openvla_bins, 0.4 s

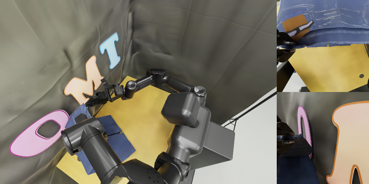R -328 84 862, -90 44 2, 22 42 88, 9. L -192 259 739, 13 32 94, 80 -59 9, 9. Camera 1309, 0 -57 -82

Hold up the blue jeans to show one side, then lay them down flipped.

127 140 132 129 127 124 0 130 138 133 130 128 123 0
